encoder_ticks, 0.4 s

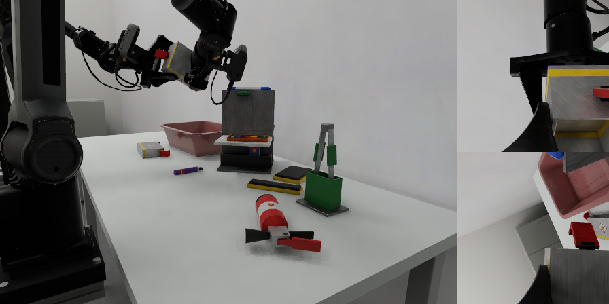R joints 14 99 -68 84 51 3, 366 -16 268, 28 89 -35, -46 -19 -87, 70. L joints -26 83 -45 53 -45 20, 313 3 291, 49 -87 -7, -45 -18 -87, 70. Camera -6 -723 243, 53 82 -22, 84 -55 0
2202,3179,1275,3004,2633,2086,70,1747,2989,1537,2652,1536,2276,70

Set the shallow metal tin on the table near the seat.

2204,3178,1278,3006,2631,2084,92,1747,2987,1540,2650,1534,2271,29
